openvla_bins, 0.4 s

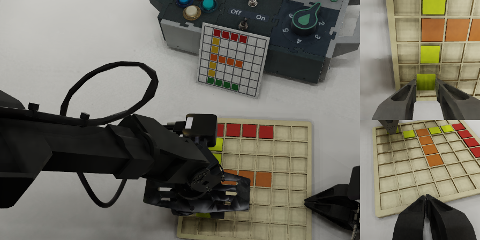R 211 134 699, -70 3 71, 35 -86 37, 0. L 37 144 707, 15 43 89, 98 6 -19, 22. Camera 729, -14 -43 -89

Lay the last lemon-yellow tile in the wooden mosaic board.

128 128 128 128 128 128 0 131 129 134 128 128 128 44
